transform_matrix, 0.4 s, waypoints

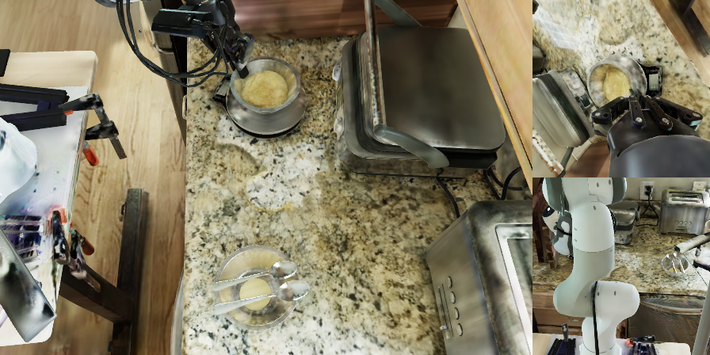R 490 139 75, 32 -28 -90, -69 58 -43, 10. Camera 498 -462 755, 4 46 -89, 100 -6 1
matrix: -0.645 -0.694 0.320 0.490 -0.764 0.580 -0.282 0.139 0.010 -0.426 -0.905 0.075; gripper: 0.010

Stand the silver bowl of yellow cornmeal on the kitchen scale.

matrix: -0.646 -0.693 0.320 0.486 -0.763 0.582 -0.280 0.144 0.007 -0.425 -0.905 0.095; gripper: 0.026
